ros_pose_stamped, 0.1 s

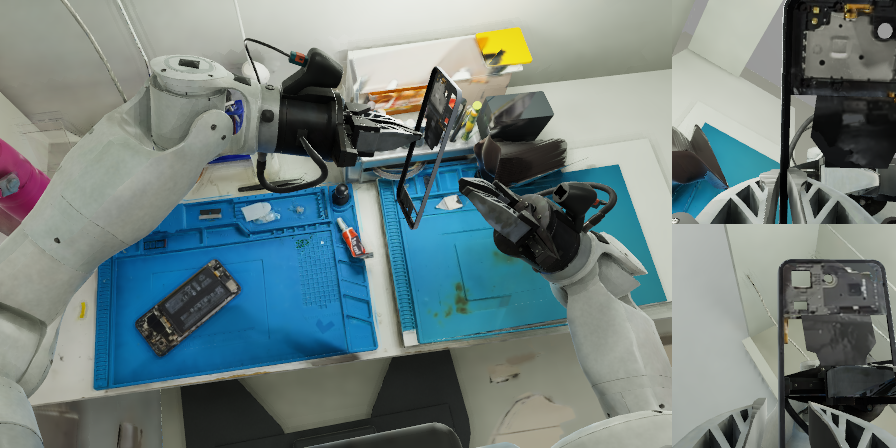R 308 -198 321, 35 74 58, 85 1 -53, 20. L 394 -147 320, -13 -96 -24, -86 -1 52, 4. Camera 99 -12 834, 36 -6 -93, -16 -99 0
right_pose: {position: {x: 0.3081, y: -0.1977, z: 0.3214}, orientation: {x: -0.450, y: -0.098, z: -0.541, w: 0.703}}
right_gripper: {position: 0.0195}
left_pose: {position: {x: 0.3935, y: -0.1467, z: 0.3198}, orientation: {x: 0.662, y: -0.426, z: 0.261, w: 0.559}}
left_gripper: {position: 0.0038}

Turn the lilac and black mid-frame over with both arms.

right_pose: {position: {x: 0.3192, y: -0.1759, z: 0.3419}, orientation: {x: -0.444, y: -0.100, z: -0.542, w: 0.707}}
right_gripper: {position: 0.0181}
left_gripper: {position: 0.0000}
